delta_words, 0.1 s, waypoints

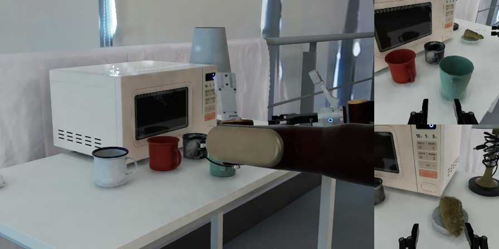R 285 325 1544, -94 14 31, 31 0 95, 72. L 67 296 1106, -10 27 96, 99 1 10, 41. Camera 407, 0 21 98, 100 0 0

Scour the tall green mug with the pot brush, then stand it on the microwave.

R right 5 down 13 away 19 tipnear 1 tipright 1 L right 10 down 6 away 6 tipnear 2 cw 5 close 1
